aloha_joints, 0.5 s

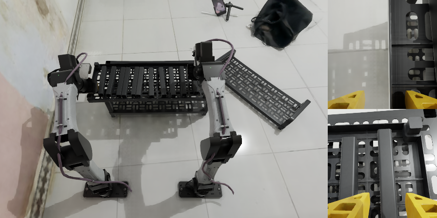R joints 5 101 117 -65 5 4, 449 -192 313, 65 -2 -76, -2 -100 1, 31. L joints 14 98 102 -63 7 11, 413 302 246, 52 1 -85, 3 -100 0, 34. Camera -117 -35 940, 51 -1 -86, 0 -100 2
[0.249, 1.710, 1.777, -1.099, 0.125, 0.186, 0.37, 0.089, 1.769, 2.042, -1.134, 0.086, 0.076, 0.33]

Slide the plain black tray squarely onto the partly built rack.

[0.249, 1.710, 1.777, -1.099, 0.125, 0.186, 0.36, -0.099, 1.744, 1.919, -1.077, -0.069, -0.093, 0.32]
